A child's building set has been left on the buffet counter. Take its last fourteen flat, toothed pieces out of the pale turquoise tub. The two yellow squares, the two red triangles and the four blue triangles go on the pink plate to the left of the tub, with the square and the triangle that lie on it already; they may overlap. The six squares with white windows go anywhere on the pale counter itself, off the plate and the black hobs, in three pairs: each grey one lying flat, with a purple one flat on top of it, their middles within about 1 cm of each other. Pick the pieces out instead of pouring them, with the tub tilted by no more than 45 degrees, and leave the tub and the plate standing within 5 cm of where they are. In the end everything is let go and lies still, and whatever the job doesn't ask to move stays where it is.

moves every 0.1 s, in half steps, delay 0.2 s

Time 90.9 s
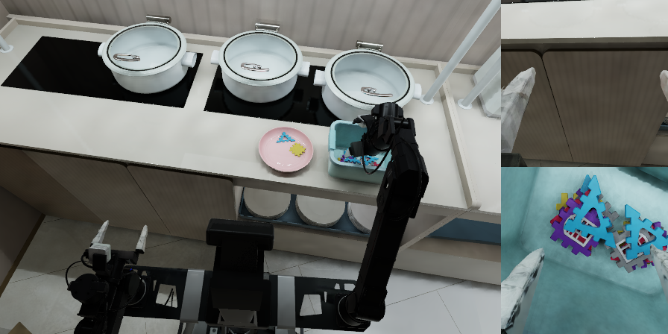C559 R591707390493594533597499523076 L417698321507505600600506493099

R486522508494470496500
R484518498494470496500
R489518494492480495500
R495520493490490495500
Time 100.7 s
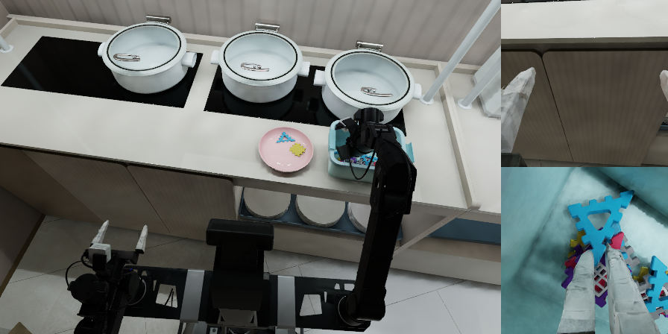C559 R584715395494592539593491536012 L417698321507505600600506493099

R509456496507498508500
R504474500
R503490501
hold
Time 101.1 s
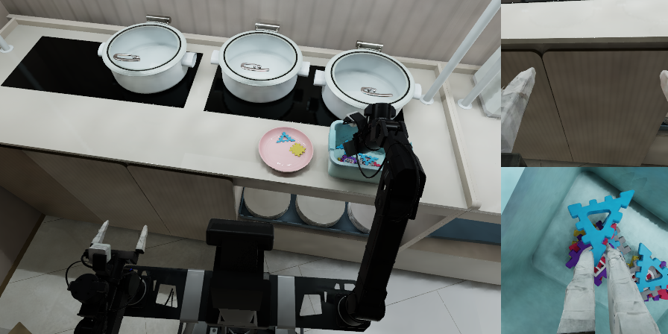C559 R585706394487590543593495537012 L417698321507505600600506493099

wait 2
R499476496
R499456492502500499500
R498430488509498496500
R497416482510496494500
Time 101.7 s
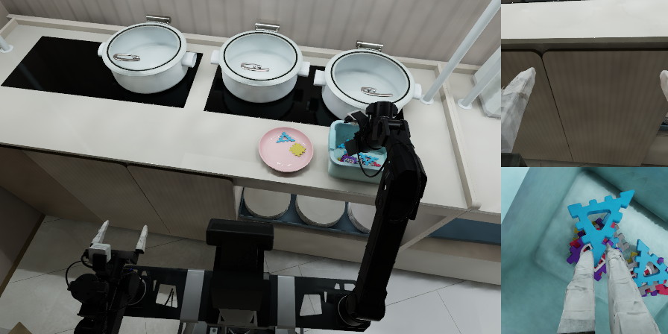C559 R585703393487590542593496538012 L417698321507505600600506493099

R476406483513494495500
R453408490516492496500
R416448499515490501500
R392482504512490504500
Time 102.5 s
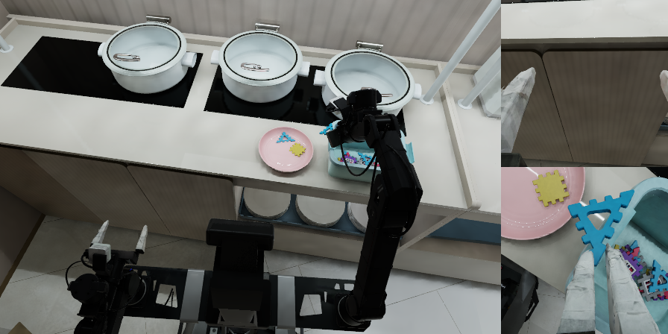C559 R562684390482582555589490544012 L417698321507505600600506493099

R424586480504496509500
R437592486502496510500
R451588491502498510500
R460582496504498509500
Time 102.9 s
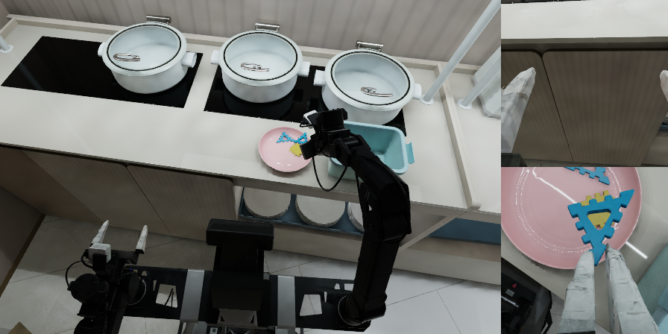C559 R545697389475577559589494545012 L417698321507505600600506493099

R467576498503498507500
R474572499500498506500
R483560500
R487550501499498503500
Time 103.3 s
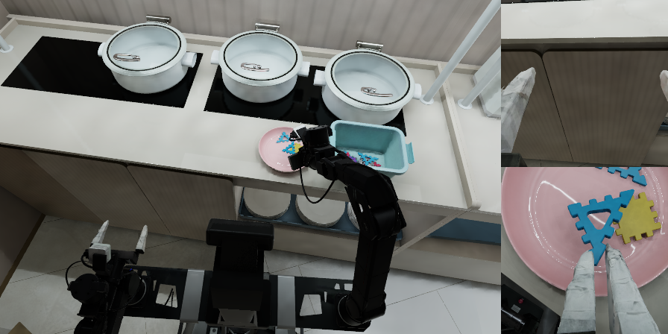C559 R538711390470573562589498546012 L417698321507505600600506493099

R491538499
R495530498501500502500
R497518497501500502514
R499510496498500501514
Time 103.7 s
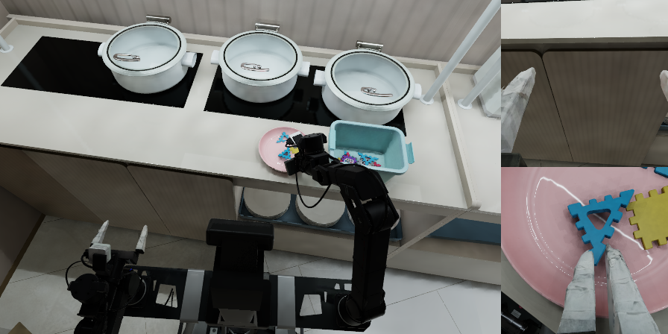C559 R536719390468572562588499547012 L417698321507505600600506493099

R499506496498500501509
R497504499
R497504499
R499504498
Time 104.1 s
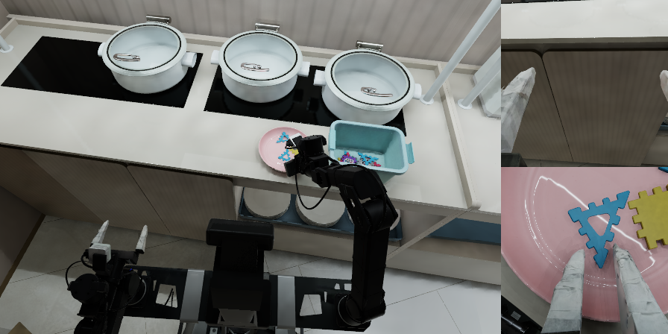C559 R536720390468571562588500547025 L417698321507505600600506493099

R499504498
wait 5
R501472497492502497500
R504446494485506495500
R510412498482514492500
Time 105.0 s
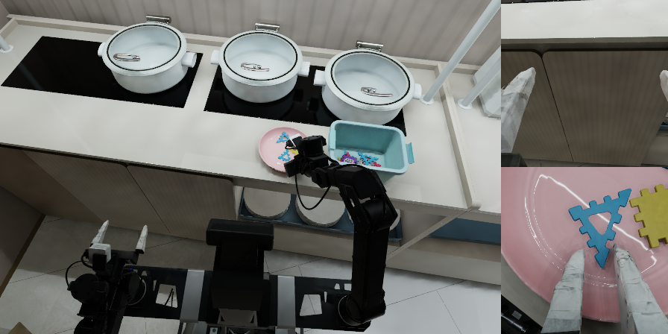C559 R536721389468573560589500546025 L417698321507505600600506493099

R517394500479518491500
R526396501481522495500
R536404505486524497500
R547426505491524499500
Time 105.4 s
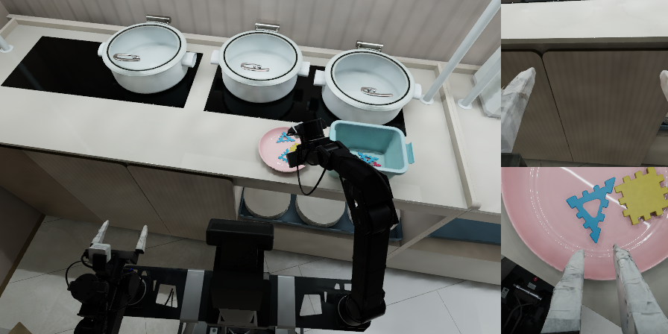C559 R538707387478584550593503537025 L417698321507505600600506493099

R553436509496524501500
R569444507499528503509
R582448507500532504509
R602462503498536505525
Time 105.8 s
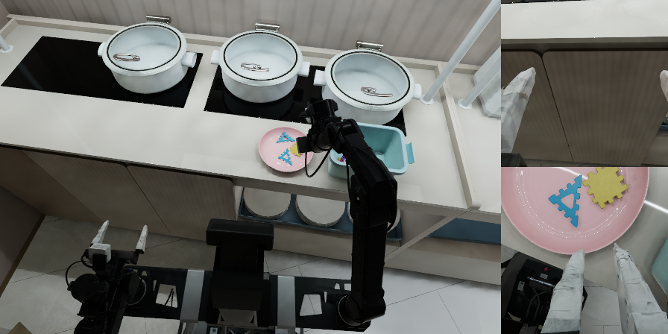C559 R547694387486588546598505520027 L417698321507505600600506493099

R615472502497538503521
R620492500495540504532
R618506501493540505522
R610522500493538503531
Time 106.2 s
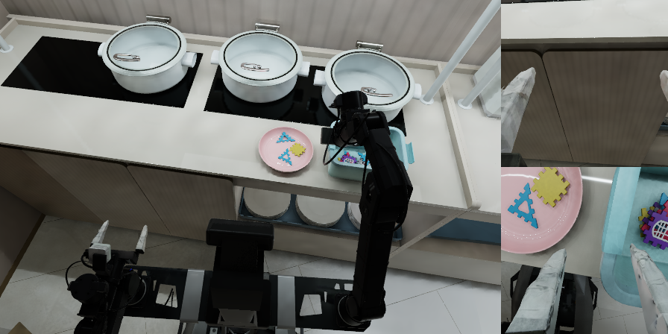C559 R566688388495588546600509495058 L417698321507505600600506493099

R600536502490536502522
R582544502489530500515
R571550507489528498506
R558546505489524494500
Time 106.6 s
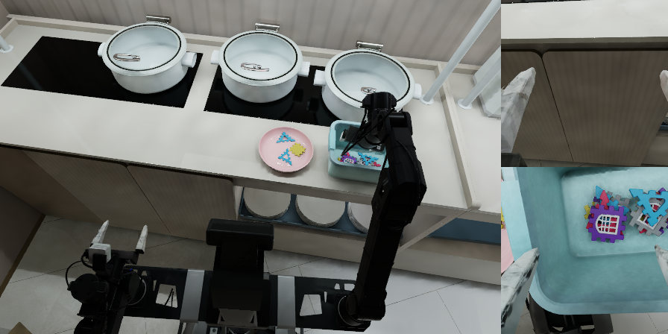C559 R586692388504591541595510470095 L417698321507505600600506493099

R550542506490518491500
R534534506493512492500
R526530507493510492500
R515524505494506496500
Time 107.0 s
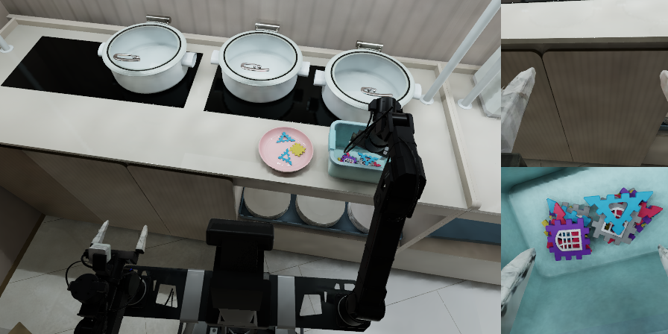C559 R597702388513594532590503456099 L417698321507505600600506493099

R508520503
R504508500
R506500500
R504494500
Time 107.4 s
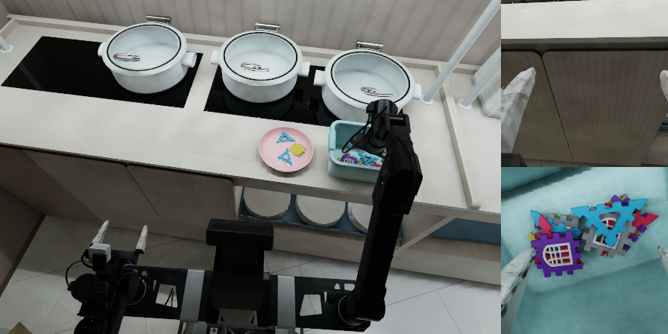C559 R599707390516594529588499453099 L417698321507505600600506493099

R504494500
R504494500
R504496500
R504496499
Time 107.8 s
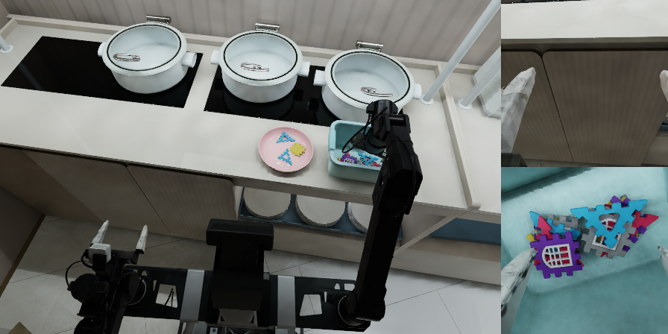C559 R599707390516594529588500453099 L417698321507505600600506493099

hold
hold
hold
R506512515504512499468
R510526531509522495468
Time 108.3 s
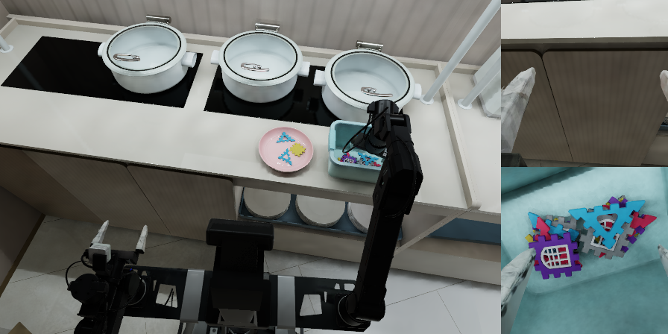C559 R600707390516594529588500452099 L417698321507505600600506493099

R508534531509528495481
R504534520505532496500
R501528504499532498500
R498524494498532501500
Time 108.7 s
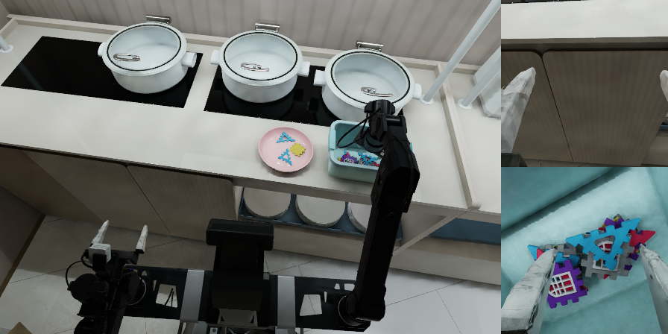C559 R603710394525592531577500437068 L417698321507505600600506493099

R495524491495522504500
R492526490492512507500
R493524492492506507500
R494520496492502507500
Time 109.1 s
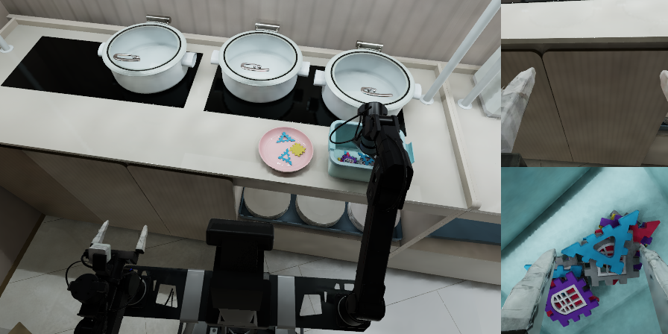C559 R603714393530592525564500423068 L417698321507505600600506493099

R496510500495502504500
R498506501
hold
hold
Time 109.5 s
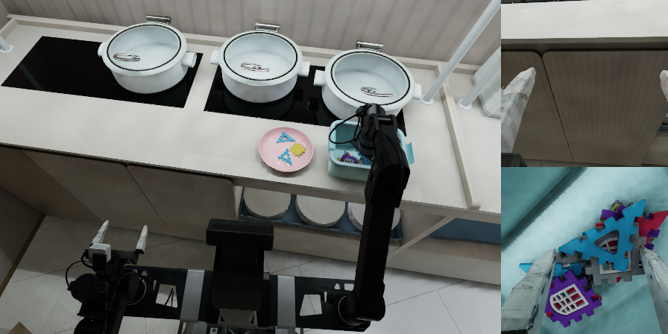C559 R602717392527594520562499422068 L417698321507505600600506493099

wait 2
R498504501499498503500
R498506501496498506500
R500506500497500503495
R503504503498500501495
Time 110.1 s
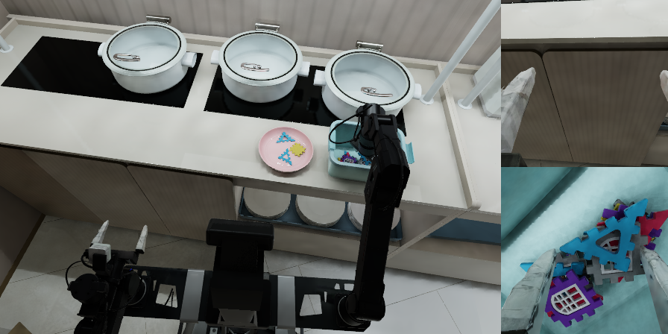C559 R601717392526595520562500422068 L417698321507505600600506493099

R501502502500498500492
R501502502501500502492
R501502497500500500492
R500500500500500500492
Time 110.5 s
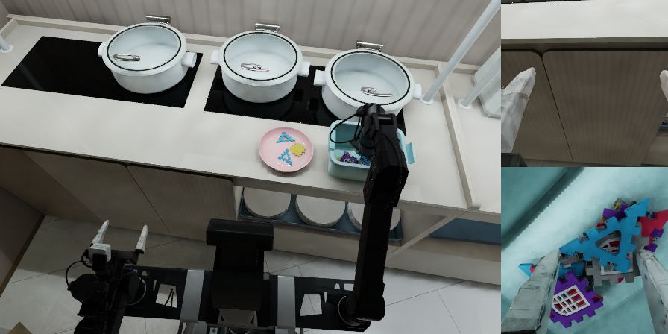C559 R602718392525595518562499421059 L417698321507505600600506493099

R498502501500500500492
R499500503500500500492
R500500500500500500495
R500500500500500500495
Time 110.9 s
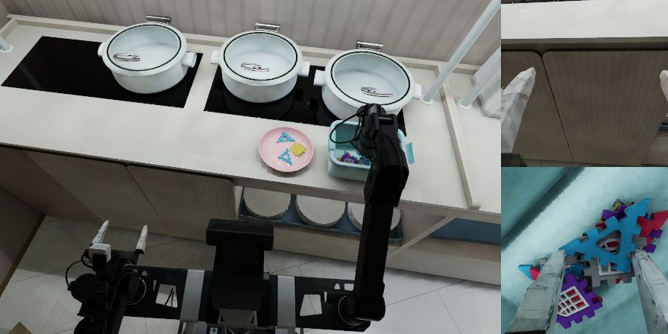C559 R602718392525595519562499421053 L417698321507505600600506493099

R499500498500500500506
hold
hold
hold
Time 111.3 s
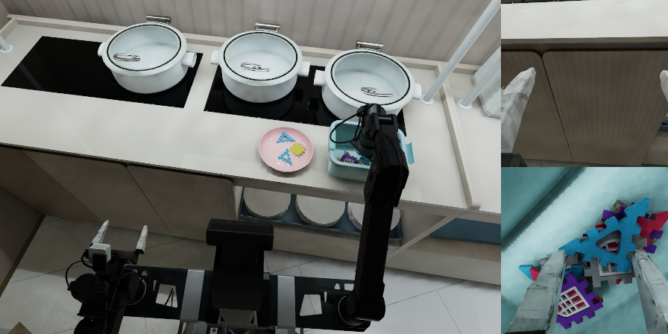C559 R602718392525595519562499421053 L417698321507505600600506493099

hold
R499474509509494495504
R498450518519490488500
R474432521524480495500
R446428517524472506500
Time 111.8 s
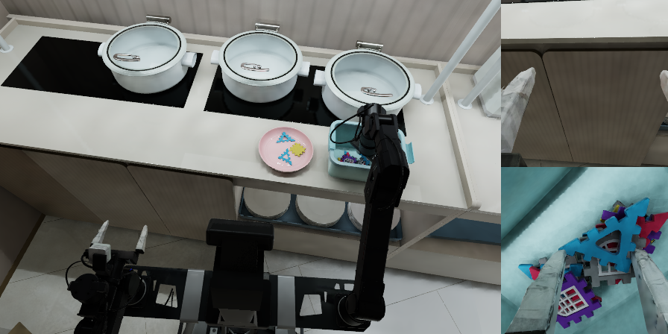C559 R602716393526594521563500423053 L417698321507505600600506493099

R431422499519470510500
R424416482512472508500
R414416473509474507500
R408422474510474505500
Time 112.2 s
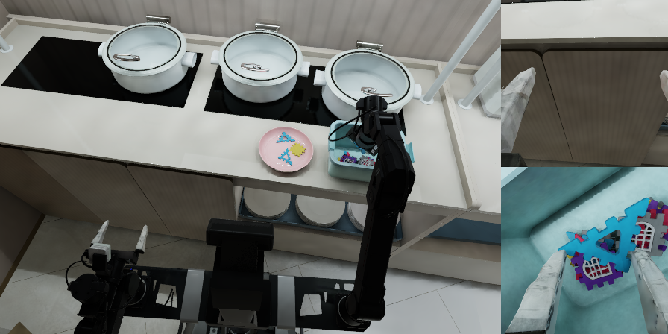C559 R592702395518591538576512436053 L417698321507505600600506493099

R398438475509472501500
R389452479507470497500
R383476486507468495500
R380492491506468493500
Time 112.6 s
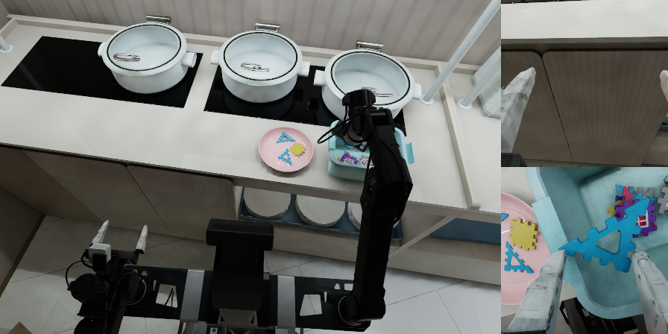C559 R573690390508589545586517451053 L417698321507505600600506493099

R388522492499470492500
R391544495494468490500
R410572501489472487500
R426584503485476489500
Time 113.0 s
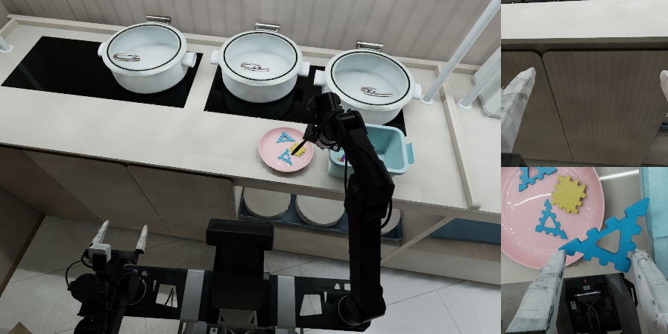C559 R551690387502589546595513471053 L417698321507505600600506493099

R448584505486482491500
R462584506486486491500
R472572506488488492500
R479566506489490494500
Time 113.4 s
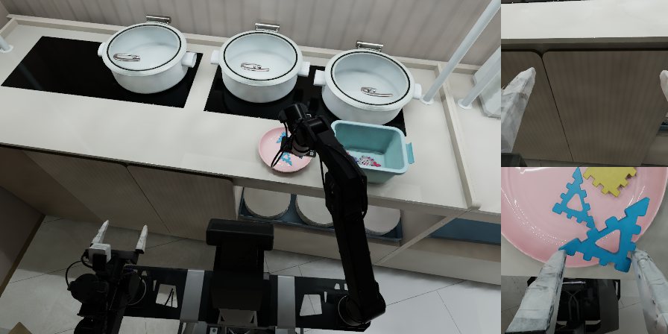C559 R538706387502593538599503485053 L417698321507505600600506493099

R483552507492492497500
R488542507493496498500
R493530505
R495524504498498501500
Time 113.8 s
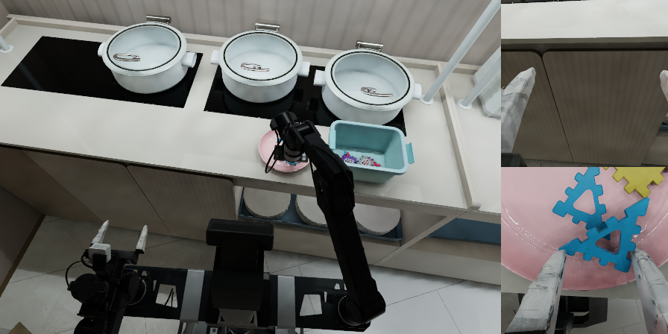C559 R535718388504595531600498491053 L417698321507505600600506493099

R498512501498498501514
R499502503500498500512
R499498503500500500507
hold
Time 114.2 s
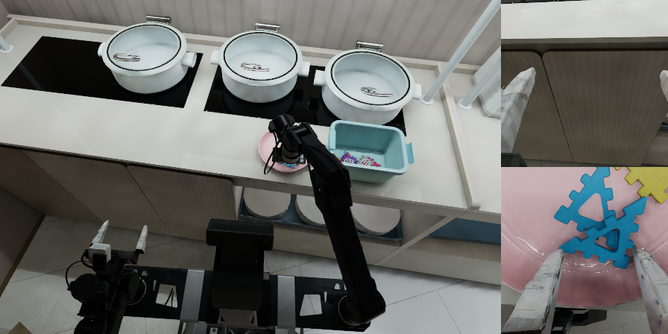C559 R534722389504596529600498492060 L417698321507505600600506493099

hold
hold
hold
R501474497504500500500
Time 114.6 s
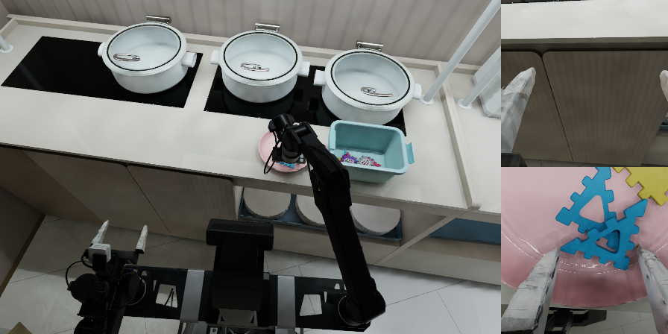C559 R534722389504596529600498492063 L417698321507505600600506493099

R503448492508500503500
R514418482511500506500
R522398474513502510500
R541398473511502511500
R559402475510504509500
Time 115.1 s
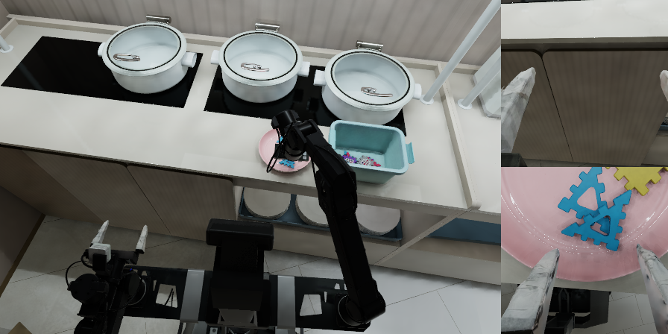C559 R535712387501594533600502492063 L417698321507505600600506493099

R583418481508506505500
R591432486510506503500
R607454493507506502511
R614470496504506500511
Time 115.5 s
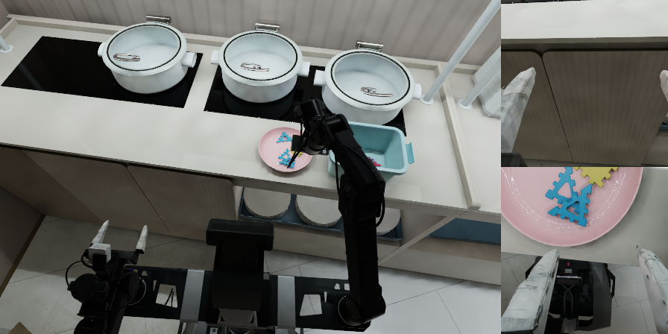C559 R546694383496592540599508491063 L417698321507505600600506493099

R621486502504508499516
R620494505501506497511
R616508506499506496516
R611516510499508496511
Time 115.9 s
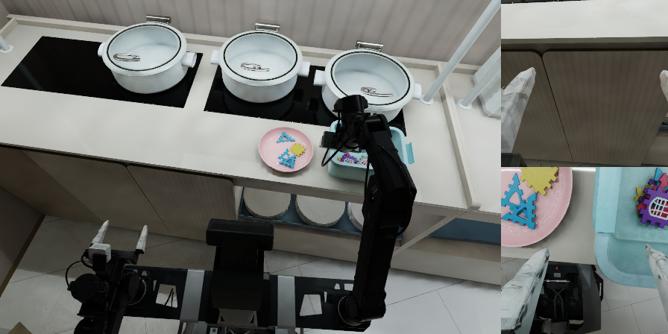C559 R568689383497590543599508489081 L417698321507505600600506493099

R597532512496506495511
R586544512494504496506
R567554512492504495500
R556554512492504495500
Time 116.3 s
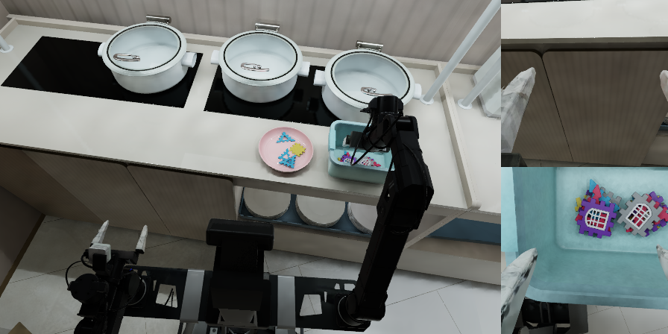C559 R589692385501591542599505487097 L417698321507505600600506493099

R542552514490502497500
R535548512490502497500
R525542510492500497500
R516534509495500498500
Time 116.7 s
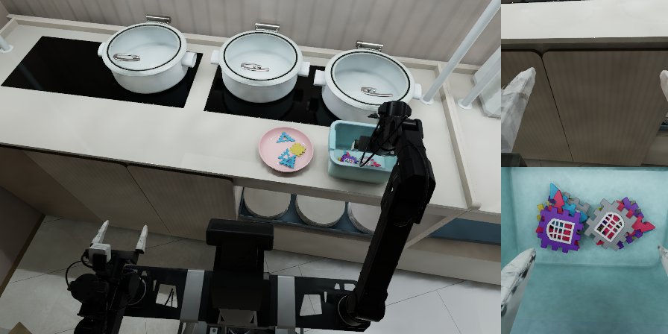C559 R598702387504593537599502485099 L417698321507505600600506493099

R508526505496500500500
R507520502
R504512500
R502506499
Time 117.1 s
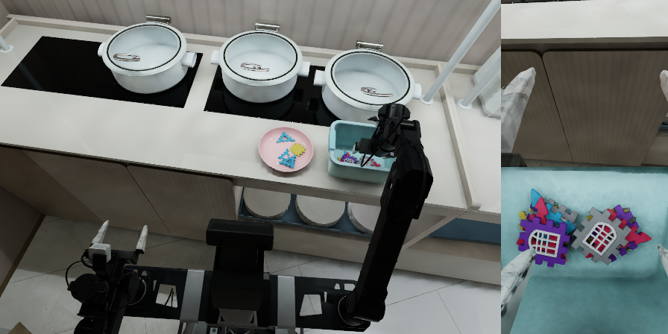C559 R601708389505594534599500485099 L417698321507505600600506493099

hold
hold
hold
hold
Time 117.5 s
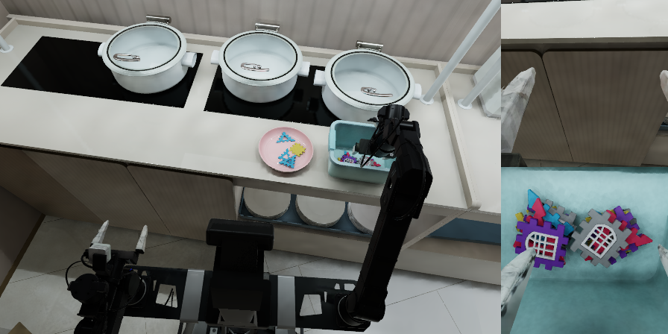C559 R601709389505594534599500485099 L417698321507505600600506493099

R503514503496516500460
R505530509496532501460
R504532509494538502475
R500522504494536502494
R499512503495536504500
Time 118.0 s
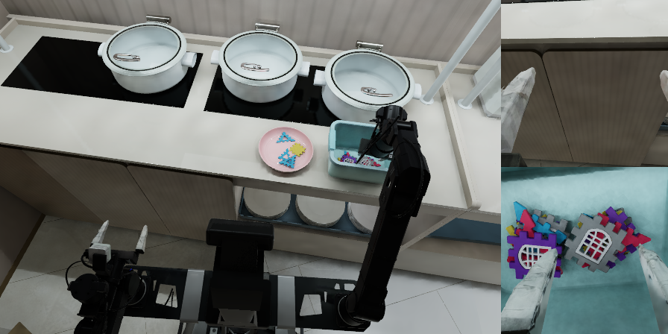C559 R603712390510595531595500470063 L417698321507505600600506493099

R499506498493536505500
R498512494489528504500
R495518493488522507500
R494520496491512505500
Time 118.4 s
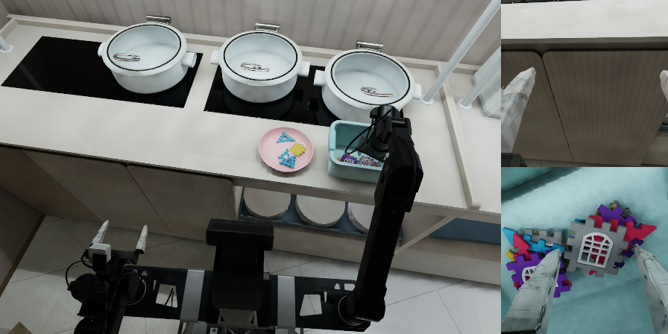C559 R603715390514596523584500446060 L417698321507505600600506493099

R495516498495504504500
R497508499
R497502499
hold
